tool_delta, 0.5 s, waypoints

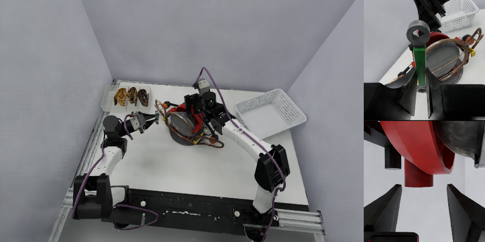R 71 745 583, -39 37 84, -91 0 -42, 68. L -103 721 474, 90 -6 44, 43 34 -84, 15. Camera 985, 2 84 54, 100 -2 0

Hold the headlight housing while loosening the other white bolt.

R502491501550500521501 L500500500500500500485
